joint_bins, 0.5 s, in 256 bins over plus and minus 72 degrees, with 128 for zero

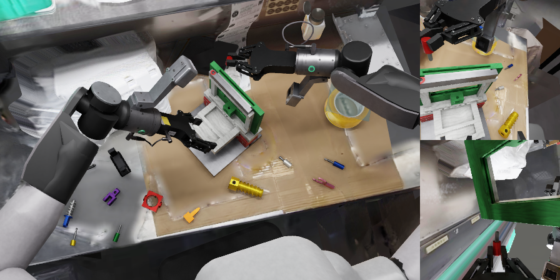R joints 69 67 -88 -90 -95 1 -37, 518 -138 264, 47 87 -17, -84 50 23, 11. L joints -72 37 78 -89 -55 48 -54, 399 -27 200, -18 -69 -70, -94 -8 33, 70. Camera 108 61 1099, 29 -10 -95, -34 -94 0

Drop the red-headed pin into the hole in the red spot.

132 121 128 130 106 129 127 0 128 128 128 128 128 128 128 255
